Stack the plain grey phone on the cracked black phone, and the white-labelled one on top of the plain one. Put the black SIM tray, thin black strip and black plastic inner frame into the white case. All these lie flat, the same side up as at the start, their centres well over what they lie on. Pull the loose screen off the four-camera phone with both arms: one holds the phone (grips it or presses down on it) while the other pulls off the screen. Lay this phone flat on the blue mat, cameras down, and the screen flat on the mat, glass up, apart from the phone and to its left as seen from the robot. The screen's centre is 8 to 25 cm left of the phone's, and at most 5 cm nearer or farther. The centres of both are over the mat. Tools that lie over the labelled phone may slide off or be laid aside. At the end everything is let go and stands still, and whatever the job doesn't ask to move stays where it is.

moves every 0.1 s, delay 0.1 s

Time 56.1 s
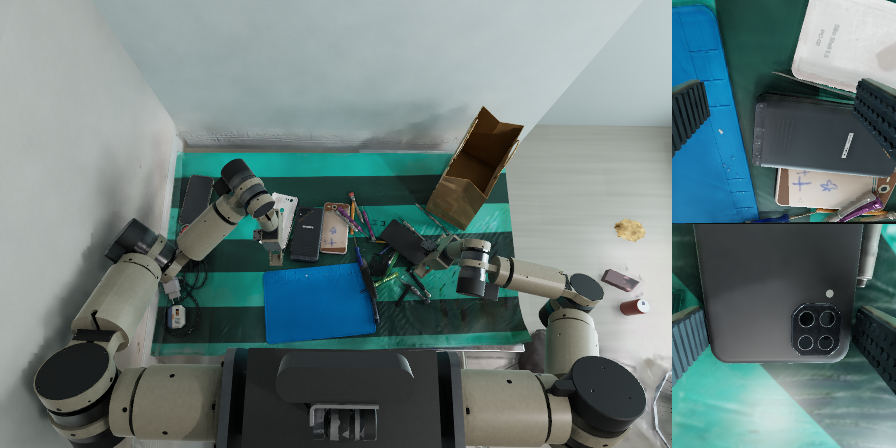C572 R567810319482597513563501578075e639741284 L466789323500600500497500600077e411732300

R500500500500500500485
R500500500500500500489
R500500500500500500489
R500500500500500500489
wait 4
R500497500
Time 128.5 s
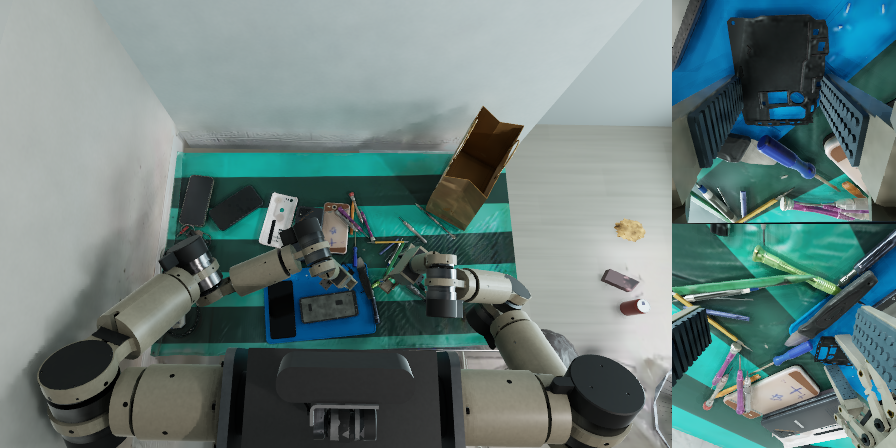C572 R540786307483598514438500421075e602748284 L509806308515598515428500569045e434737288

L500500500500500500482
hold
L500499500
L500497500
L500492500
L500488500
L496483505501493501490
L492480509502487502490
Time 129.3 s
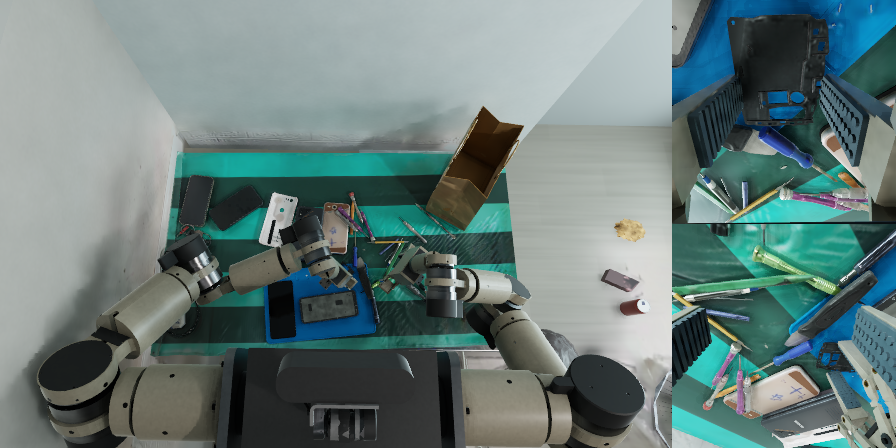C572 R540786307483598514438500421075e602748284 L508802308514598516426500567045e434736289

L489478514502486502490
L486478517501486502490
L483478520501486502490
L481479522502486502490
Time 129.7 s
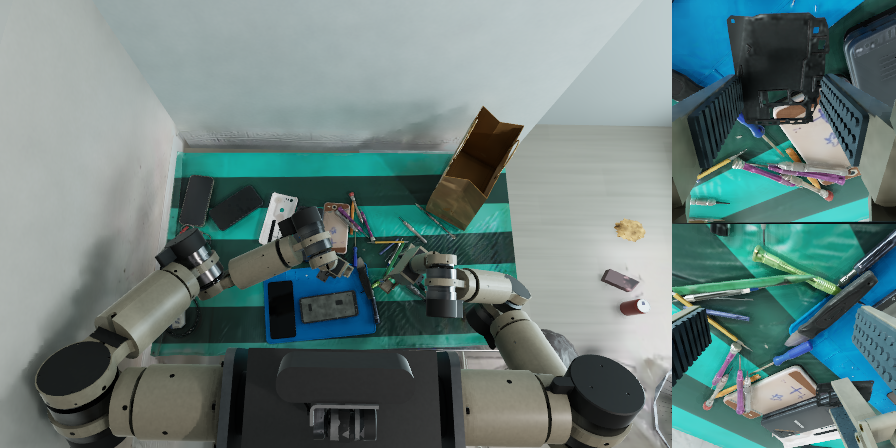C572 R540786307483598514438500421075e602748284 L503793314507598520413496550045e435731291

L490488513501492501490
L498497503
hold
hold
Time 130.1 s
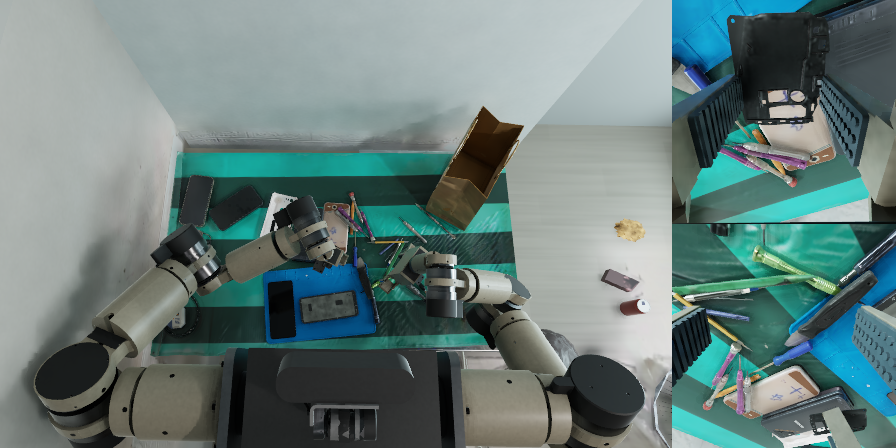C572 R540786307483598514438500421075e602748284 L499789319504598521409494541045e434728293

L484505527500496500490e490501505
L441518583501487502490e468502515
L398525615502481504490e452500521
L404518587502485503490e458499516
L455507534501494501490e481500506
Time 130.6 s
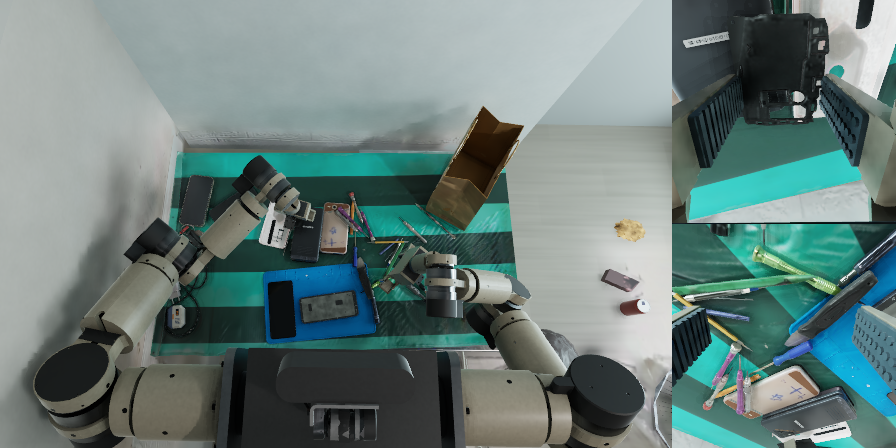C572 R540786307483598514438500421075e602748284 L472796353497597524403491524045e423729299

L491501506
hold
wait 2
L500505500
L500509500499499500490
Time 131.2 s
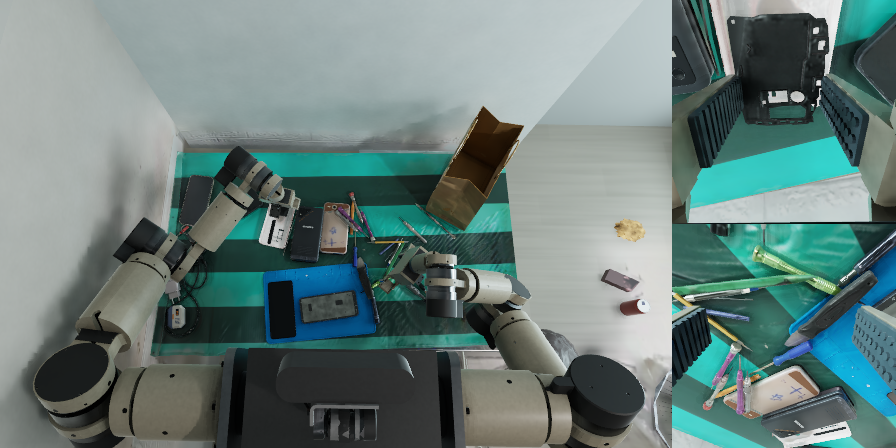C572 R540786307483598514438500421075e602748284 L465798358496597524403491521045e418729300

L499511500
L500511500
L500509500
L500507500
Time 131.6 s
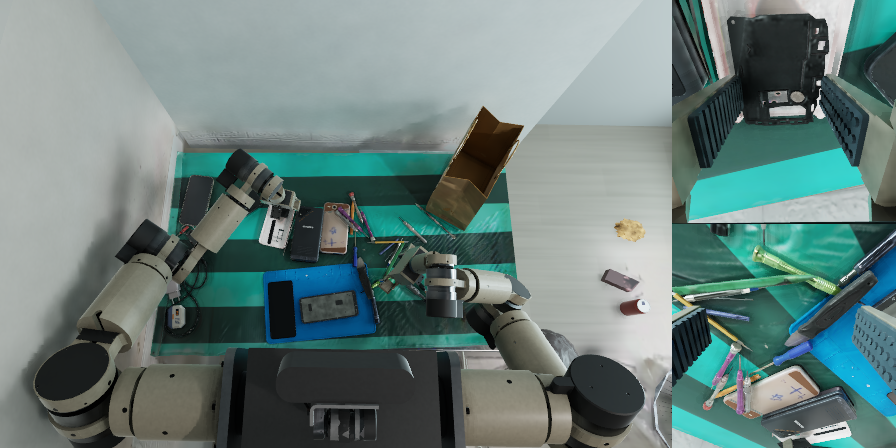C572 R540786307483598514438500421075e602748284 L465802359495597523402491520045e419730299

L500505500
L500503499
L500501499500500501514
L499500500500500501506
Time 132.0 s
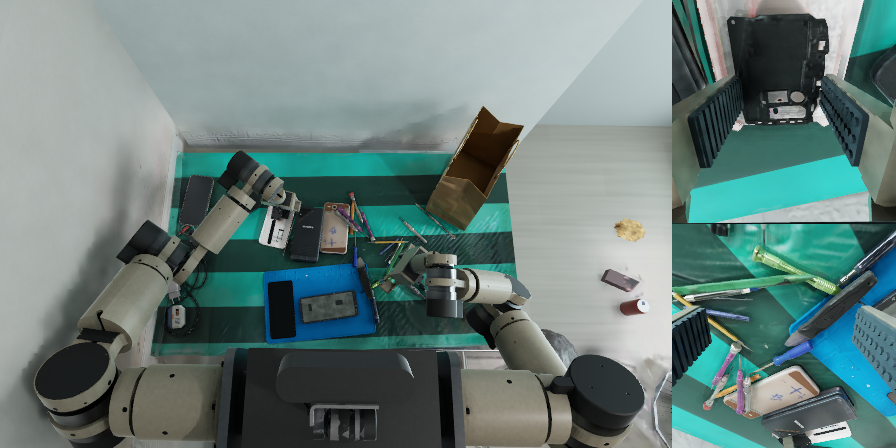C572 R540786307483598514438500421075e602748284 L465804358495597523402490520046e419730299

hold
hold
hold
hold
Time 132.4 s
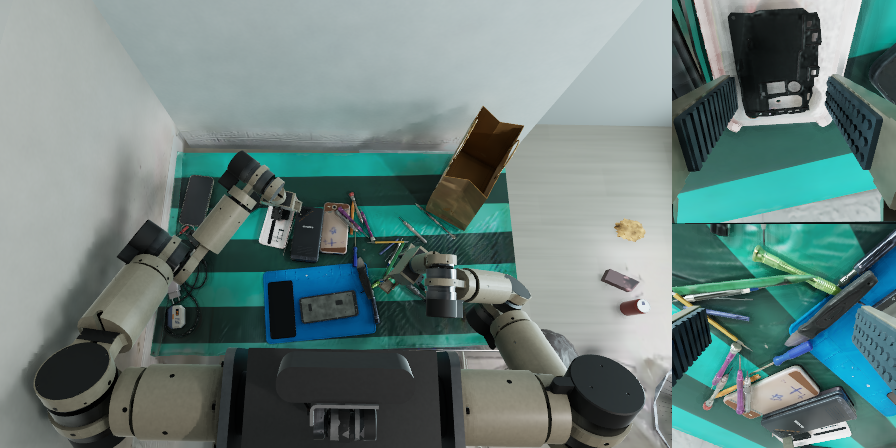C572 R540786307483598514438500421075e602748284 L465804358495597523403490520051e420730299

hold
L500498500
L500497500
L501492500
L500486500
L503479494
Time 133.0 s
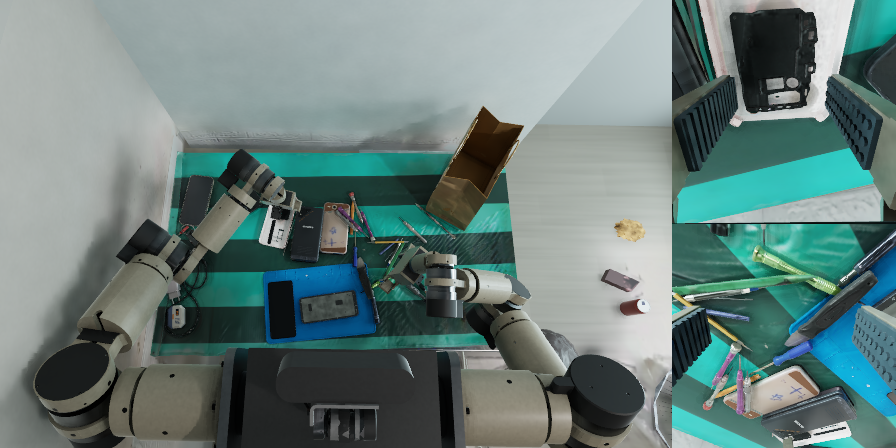C572 R540786307483598514438500421075e602748284 L465801358494597523403490520051e420729299

L506474487
L507472485
L507473485
L505479489e504501499
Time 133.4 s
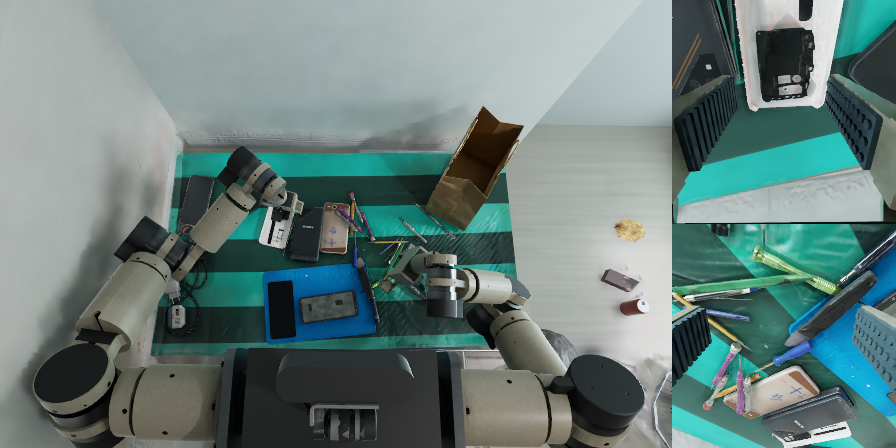C572 R540786307483598514438500421075e602748284 L467790353494597523403490520051e419728300

L504484492e504502498
L503493495
L501498499
hold
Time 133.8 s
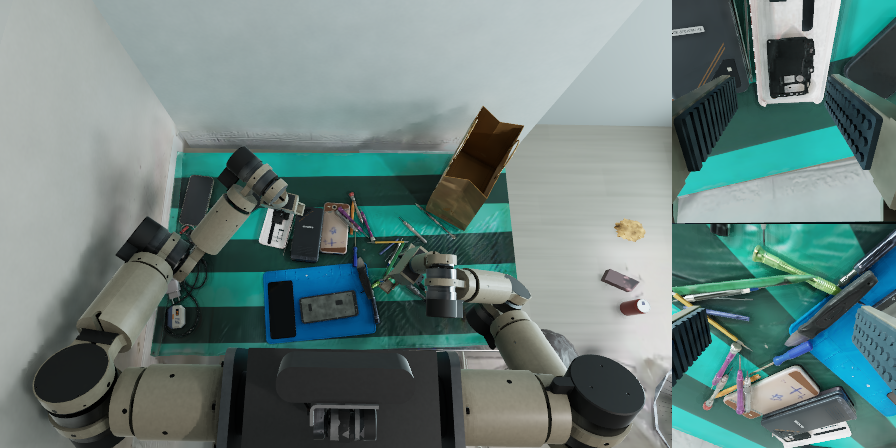C572 R540786307483598514438500421075e602748284 L468785350494597523403490520051e420728300

hold
hold
hold
hold
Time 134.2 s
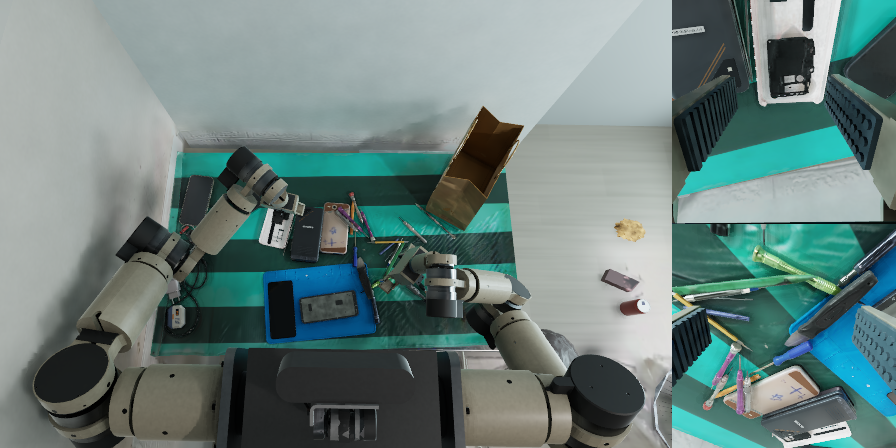C572 R540786307483598514438500421075e602748284 L468785350495597523403490520051e420728300

hold
hold
hold
hold
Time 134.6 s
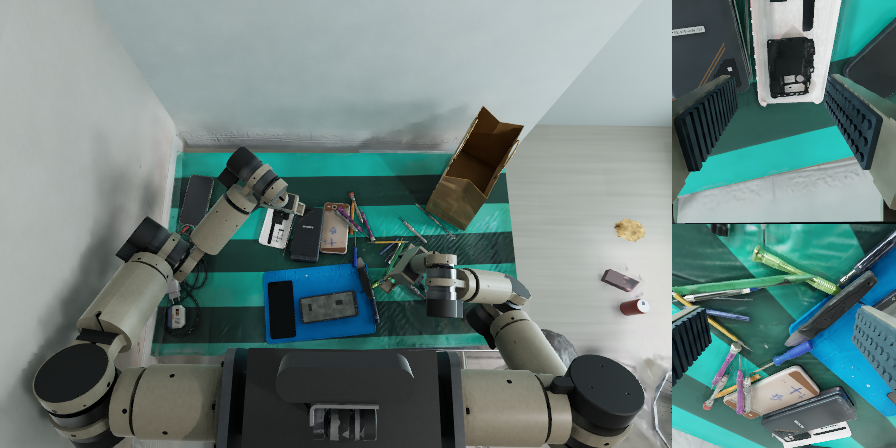C572 R540786307483598514438500421075e602748284 L468785350495597523403490520051e420728300

hold
hold
hold
hold
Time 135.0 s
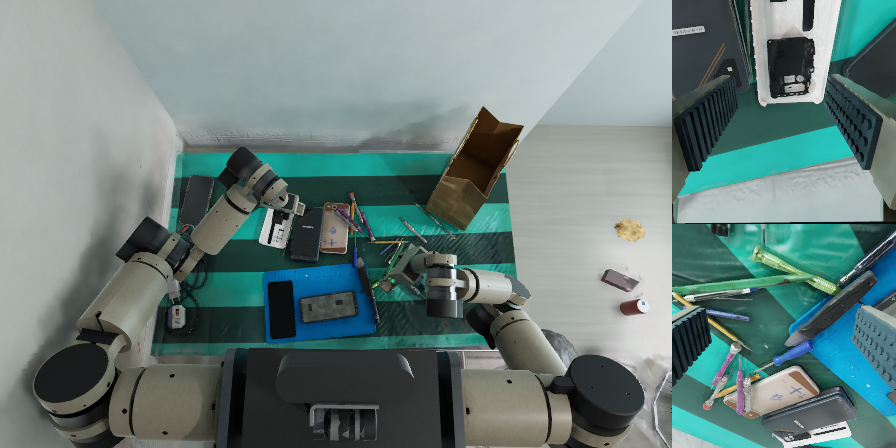C572 R540786307483598514438500421075e602748284 L468785350495597523403490520051e420728300

done
